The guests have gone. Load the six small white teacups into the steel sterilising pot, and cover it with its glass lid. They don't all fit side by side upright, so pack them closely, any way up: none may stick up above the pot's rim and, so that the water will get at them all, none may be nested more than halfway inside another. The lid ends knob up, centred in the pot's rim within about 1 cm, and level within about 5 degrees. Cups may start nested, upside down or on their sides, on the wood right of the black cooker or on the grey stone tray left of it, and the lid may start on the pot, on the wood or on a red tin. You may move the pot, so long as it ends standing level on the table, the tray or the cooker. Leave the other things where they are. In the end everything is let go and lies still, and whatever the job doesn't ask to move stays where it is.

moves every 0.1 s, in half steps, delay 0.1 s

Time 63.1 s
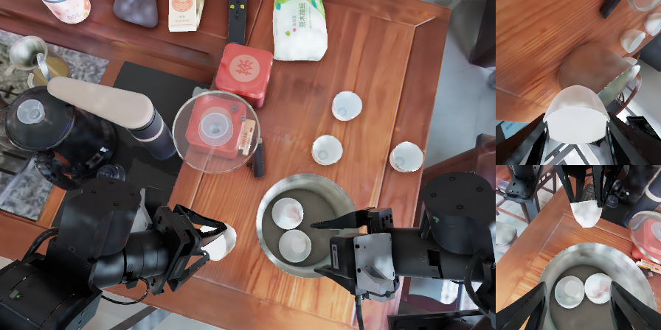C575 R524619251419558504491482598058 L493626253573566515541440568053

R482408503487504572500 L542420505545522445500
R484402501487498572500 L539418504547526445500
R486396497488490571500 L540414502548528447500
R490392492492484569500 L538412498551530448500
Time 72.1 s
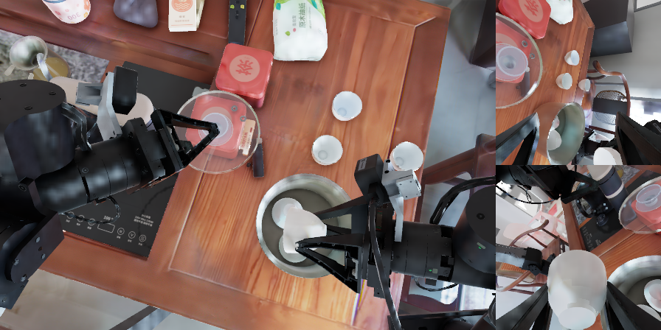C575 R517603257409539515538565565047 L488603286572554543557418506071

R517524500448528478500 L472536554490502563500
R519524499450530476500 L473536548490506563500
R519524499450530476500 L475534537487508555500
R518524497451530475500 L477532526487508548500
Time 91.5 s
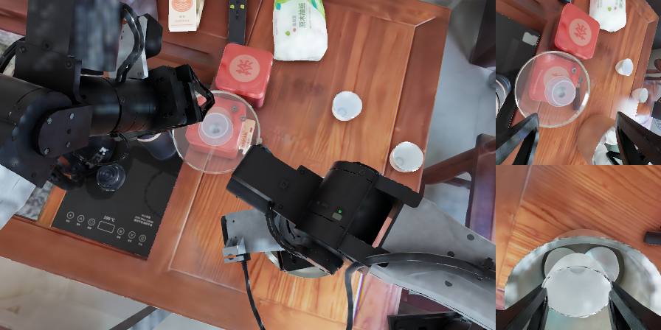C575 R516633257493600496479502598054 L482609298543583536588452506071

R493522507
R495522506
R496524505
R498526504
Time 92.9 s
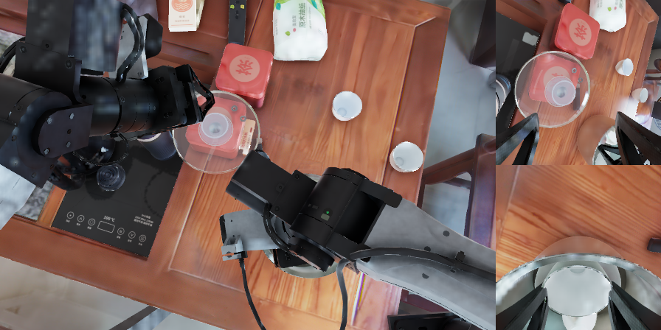C575 R515638258492600497479501598054 L482609298543583536588452506071

hold
R501490502499500498514
R501478502500500500508
R503460501
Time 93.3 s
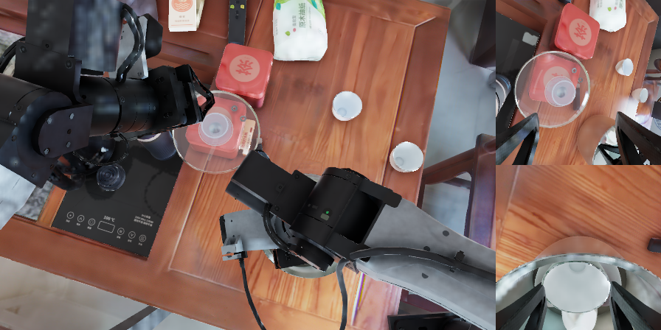C575 R515638258492600497478501598061 L482609298543583536588452506071

R502444503
R526430516500510500500
R554424528501518497500
R579438537499526496500
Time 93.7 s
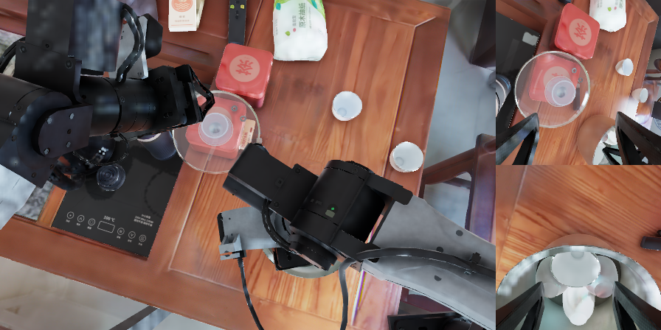C575 R516633259493600497480502598063 L482609298543583536588452506071

R590446542502532496500
R589458541503532498500
R588472536502532496500
R591484537501534494500
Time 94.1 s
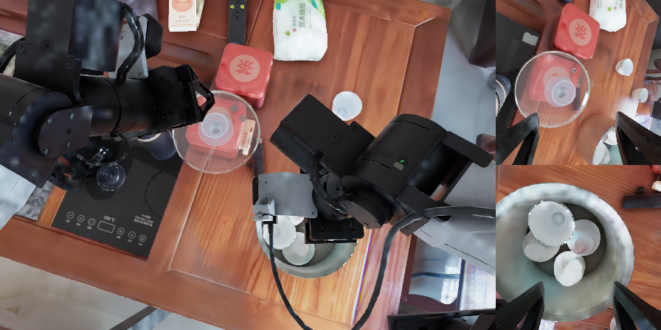C575 R527627267493600497495502600063 L482609298543583536588452506071

R587490535503532493500
R585492536504534495500
R587492537505534494500
R579492537505534494500
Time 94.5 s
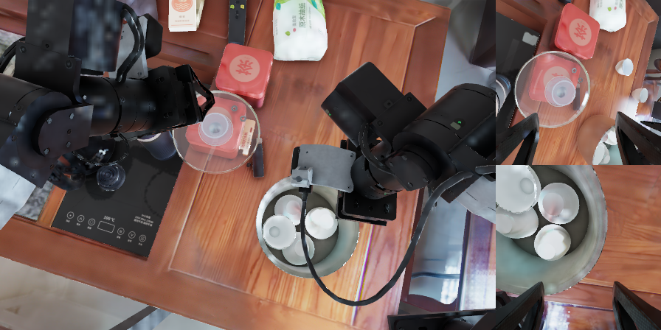C575 R540628273495600496512504599063 L482609298543583536588452506071

R579496540505534494500
R581500539505534494500
R577502537505534494500
R576508540505534494500
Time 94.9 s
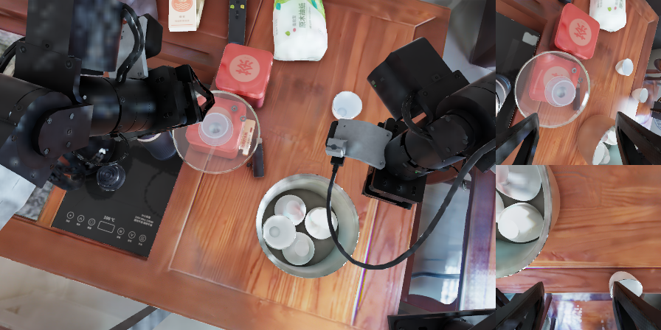C575 R552630280497600496529504595063 L482609298543583536588452506071

R576512543505534494500
R574516541504534495500
R572526540503532493500
R562532533500526493500
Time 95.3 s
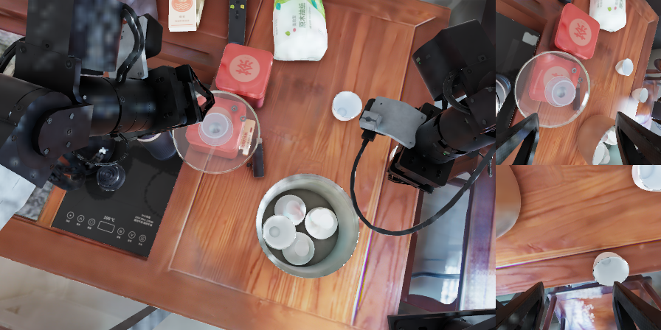C575 R563632286497600498545503589063 L482609298543583536588452506071

R551532528500522493500
R543526524503520493500
R538518523503516493500
R527510515503512493500
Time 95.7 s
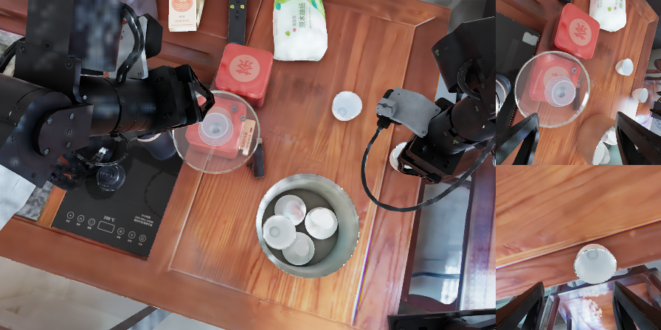C575 R570637290498600497554503584063 L482609298543583536588452506071

R522512511501510494500
R518512509502508496500
R519516506501508494500
R521518505501508494500
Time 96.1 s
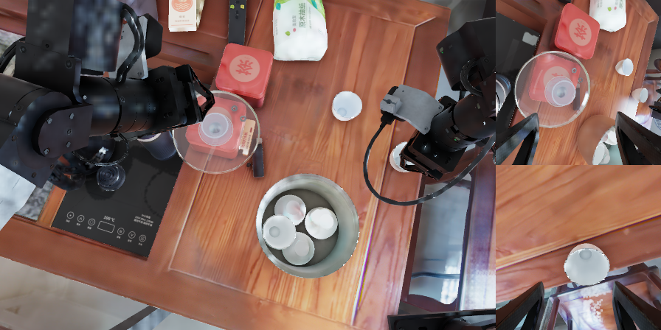C575 R572638292498600498556503583063 L482609298543583536588452506071

R519518506501508494500
R520518508501510494500
R517514507501508494500
R515508504501508494500
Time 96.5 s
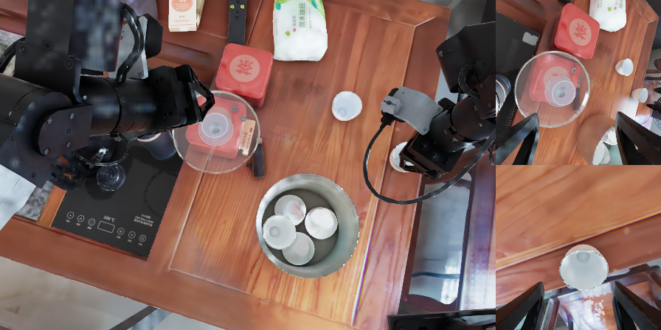C575 R573641292498600498558503582063 L482609298543583536588452506071

R514504503501506494500
R513502501501506494500
R513502501499506496500
R514500500499506496500
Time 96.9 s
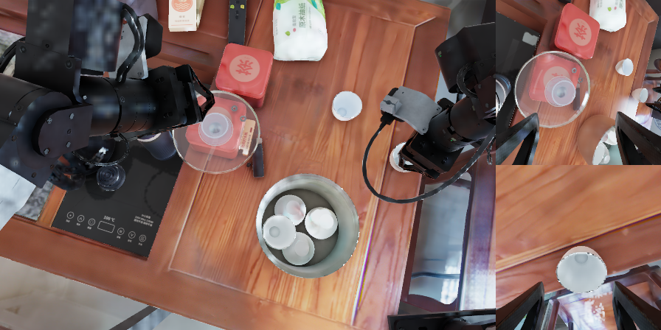C575 R573642293499600498558502581063 L482609298543583536588452506071

R512500499499504496500
R507500500
hold
hold
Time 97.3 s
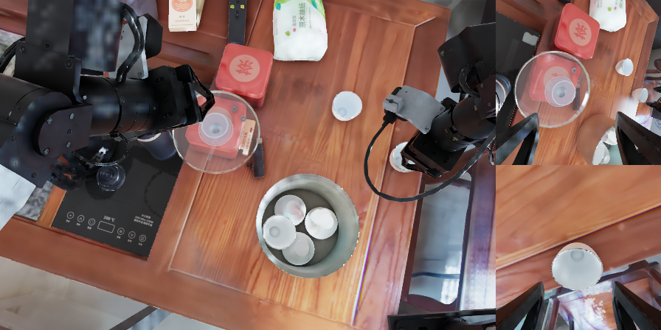C575 R575642293500600498560501580063 L482609298543583536588452506071

hold
hold
R501510497500500500510
R504520495500500500510
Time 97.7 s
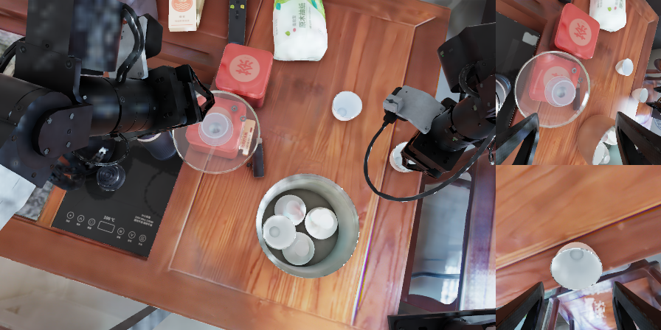C575 R575642293501600498560501580064 L482609298543583536588452506071

R504528495500500500506
R503528501
R501524509
R501518512
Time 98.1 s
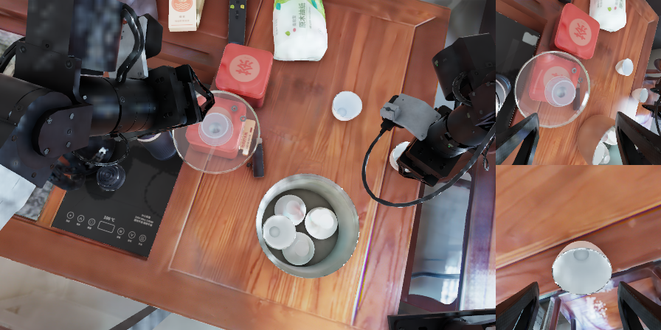C575 R576646291501600496560502580072 L482609298543583536588452506071

R500518510
R501518509
R502520506
R500516507
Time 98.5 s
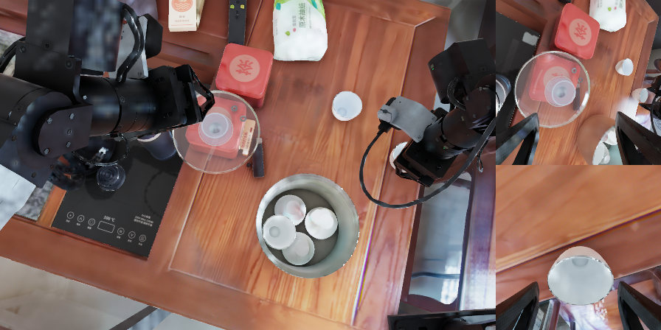C575 R576649291501600497560502580072 L482609298543583536588452506071

R500510507
R500504507
R500502507
R501502504
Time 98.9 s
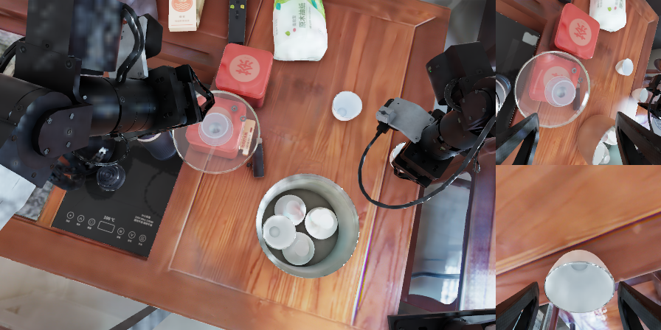C575 R576650292501600497560502580072 L482609298543583536588452506071

R501502504
hold
hold
hold
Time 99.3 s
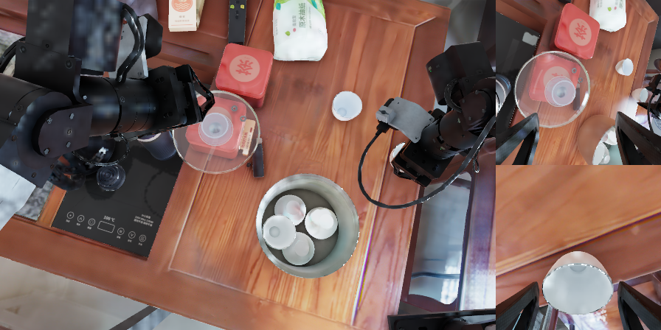C575 R576650292501600498560501580072 L482609298543583536588452506071

hold
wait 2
R500498500498500501494
R500498500498500501494
R500498500500500500487
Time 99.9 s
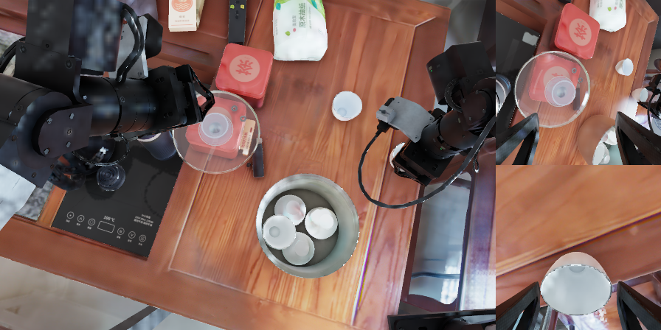C575 R576650292501600498561501579068 L482609298543583536588452506071

R497498499500500500487
R497498499500498500487
R497498499500498500487
R500498500500500500487
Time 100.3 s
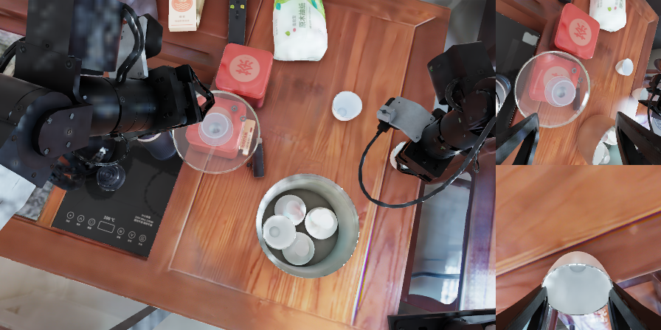C575 R576651292501600498561501579054 L482609298543583536588452506071

R500496500500500500494
R500486500500500500494
R498478501500500500494
R496456498500504500504
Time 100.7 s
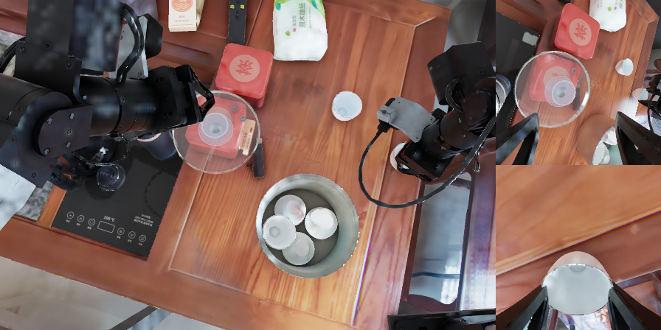C575 R576650292501600497561501579054 L482609298543583536588452506071

R494438502501510502500
R477412484501516502500
R458392468503522501500
R435384445501520502500
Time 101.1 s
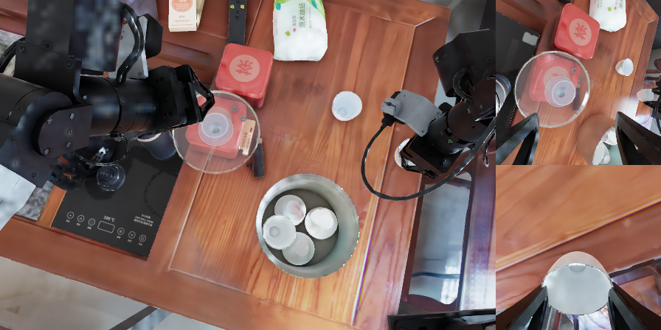C575 R575644292501600496564502577054 L482609298543583536588452506071

R422386430501518502500
R429410425498516501500
R437428427496516501500
R445440434496514501500
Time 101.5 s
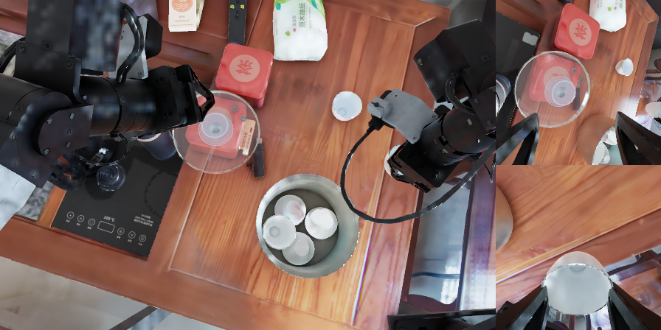C575 R563629283502600497566501575054 L482609298543583536588452506071

R442444438498512501500
R438446438502510503500
R438446438503508505500
R436450439506508508500
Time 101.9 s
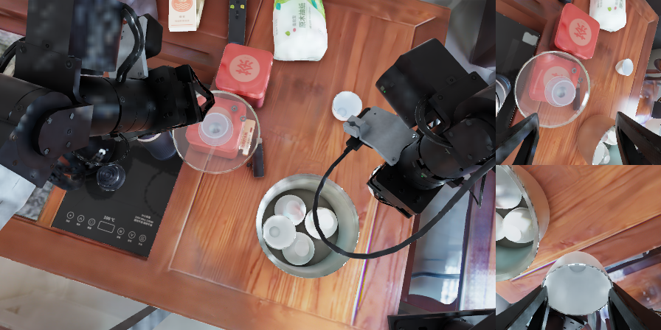C575 R553623274503600494566502575054 L482609298543583536588452506071

R435454441507506510500
R435458441508506512500
R456464460508508512500
R459474465507508510500
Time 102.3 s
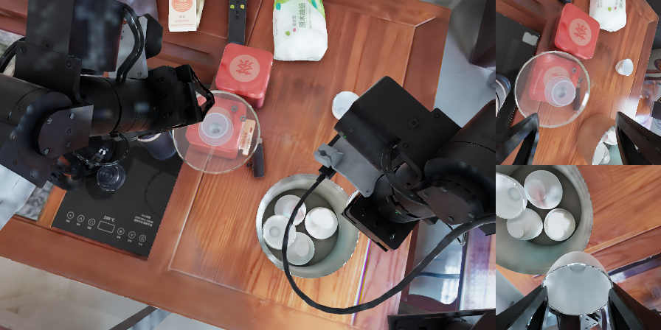C575 R543619264502600496564501577054 L482609298543583536588452506071

R464480469503508508500
R458482468503506508500
R460484470503504508500
R467486477502504506500
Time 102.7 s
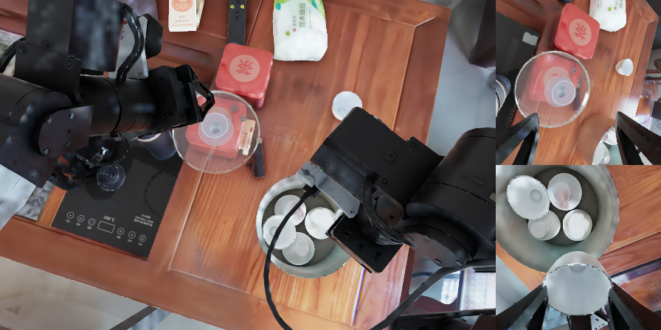C575 R538618259501600497564502577054 L482609298543583536588452506071

R473488482502506506500
R478494489501506504500
R482500491498506501500
R483506493497506499500
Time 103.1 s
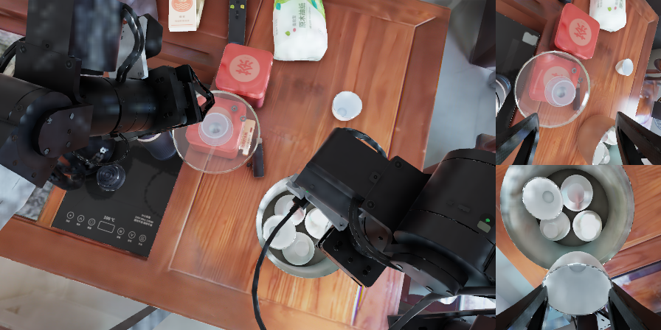C575 R535617256501600497564502577054 L482609298543583536588452506071

R482508491497506499500
R482508491497508499500
R485502493498506501500
R488500496
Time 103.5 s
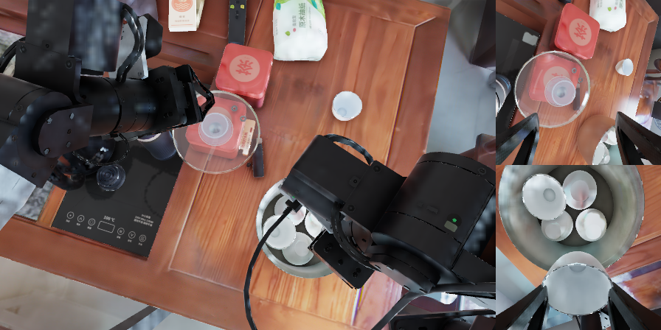C575 R534620255504600495566501576054 L482609298543583536588452506071

R489496498
R491494497
R491494497
R491494497
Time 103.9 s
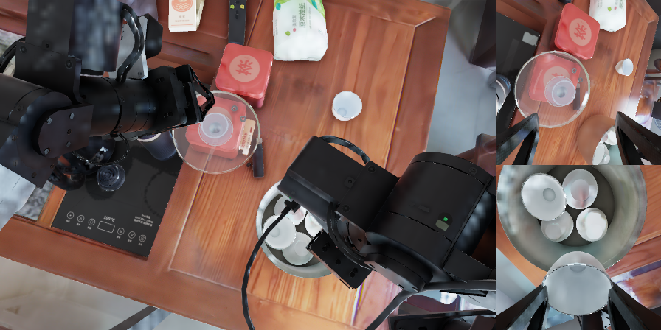C575 R533620255504600494566501575054 L482609298543583536588452506071

R492494498
R493494500
R494496502
R497498502
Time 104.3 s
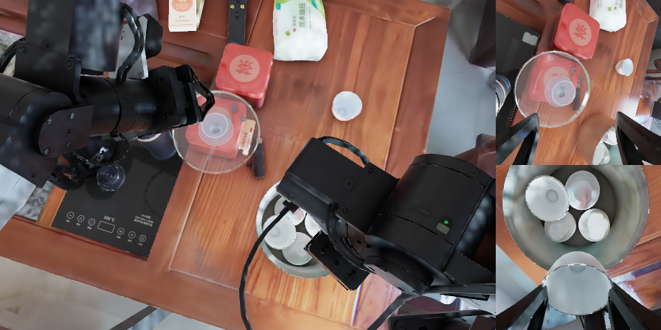C575 R533619254503600494567502574054 L482609298543583536588452506071

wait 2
R500512500498500497500 L503506501497502507500
R502524496494500492500 L507512500495504511500
R503548493493500490500 L513526501492508523500
R506570491492500488500 L517532503491512533500
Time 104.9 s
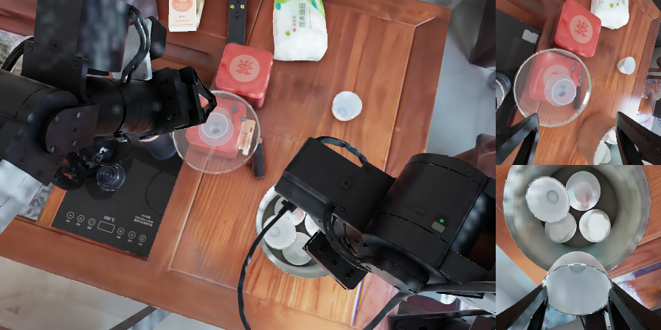C575 R532620254504600494567502574054 L483611298541585534589454506071

R509586492493500490500 L516538501490516541500
R505584494497500495500 L509540499491516543500
R502564499 L498530497493512536500
R498550501 L493532497492512537500
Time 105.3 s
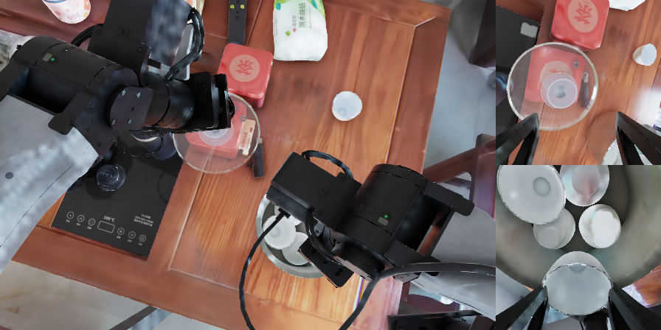C575 R534632253509599490567501574054 L488617298530592526595469501071

R498542501 L494528499493512539500
R502538499 L497524502494512533500
R505528497 L495526496493512532500
R505520497 L488522496493512529500
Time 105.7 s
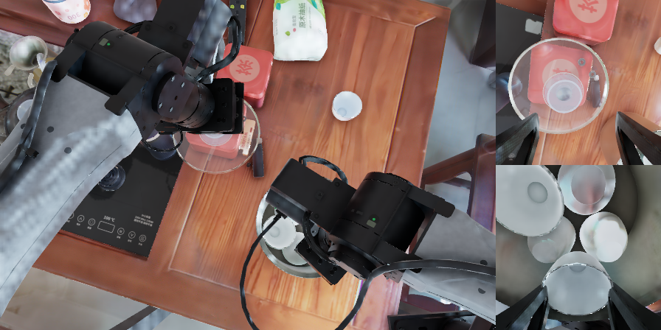C575 R533636253507599492567502574054 L490621298518596521598483495071

R508516494 L490518500495510528500
R510516493497500495500 L492516498497510527500
R512514492495500493500 L492512498498508521500
R512514492495500493500 L489512498498508521500
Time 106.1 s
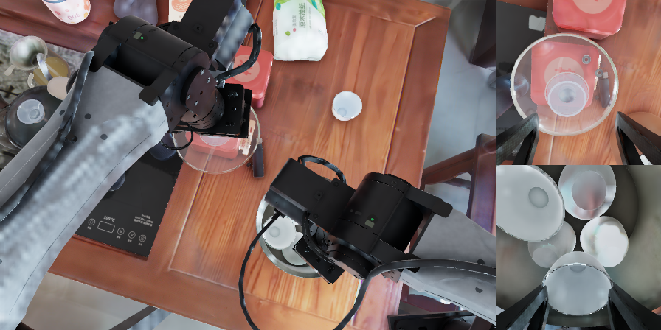C575 R532637254506600492567502574054 L490625298509598518599493491071

R510512493497500495500 L488512501498508521500
R508508494 L489512502496508519500
R503502498 L491510501497506517500
L490504500496504512500
